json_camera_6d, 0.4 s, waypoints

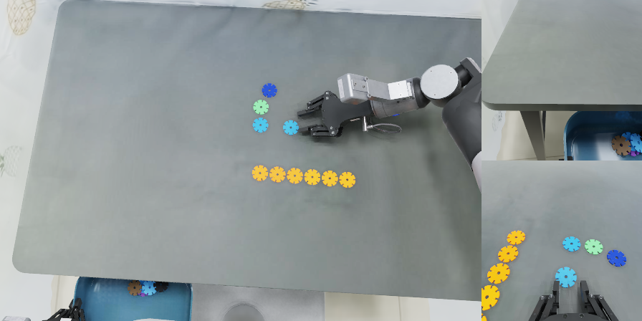R 131 -80 878, -83 19 52, -8 -97 22, 27. L -331 288 872, 9 -55 83, 100 3 -9, 3. Camera 854, -1 -25 -97
{"right": {"position": [0.131, -0.080, 0.878], "rotation": [-0.549, -0.140, -0.824, -0.082, -0.972, 0.220], "gripper": 0.027}, "left": {"position": [-0.331, 0.288, 0.872], "rotation": [-0.024, -0.834, -0.551, 0.995, 0.031, -0.091], "gripper": 0.003}}

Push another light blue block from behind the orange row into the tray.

{"right": {"position": [0.129, -0.079, 0.882], "rotation": [-0.548, -0.139, -0.825, -0.082, -0.973, 0.218], "gripper": 0.027}, "left": {"position": [-0.331, 0.288, 0.873], "rotation": [-0.024, -0.834, -0.552, 0.995, 0.032, -0.091], "gripper": 0.000}}
